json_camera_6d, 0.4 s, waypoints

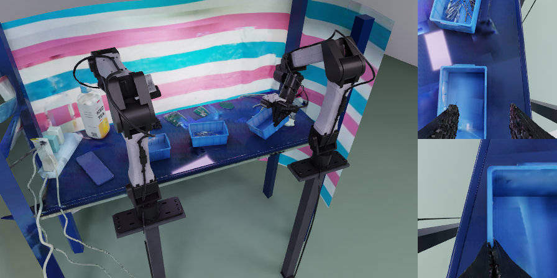R 252 -59 1284, -33 91 26, -57 -41 71, 2. L -198 -70 1109, 52 53 67, 32 60 -73, 43. Camera 842, 1 -78 -63
{"right": {"position": [0.252, -0.059, 1.284], "rotation": [-0.749, -0.089, -0.657, -0.572, -0.414, 0.708], "gripper": 0.002}, "left": {"position": [-0.198, -0.070, 1.109], "rotation": [0.791, -0.594, -0.146, 0.317, 0.603, -0.732], "gripper": 0.043}}

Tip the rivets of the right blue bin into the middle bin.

{"right": {"position": [0.229, -0.026, 1.308], "rotation": [-0.616, -0.343, -0.709, -0.475, -0.556, 0.682], "gripper": 0.000}, "left": {"position": [-0.198, -0.070, 1.109], "rotation": [0.791, -0.593, -0.152, 0.315, 0.608, -0.729], "gripper": 0.044}}
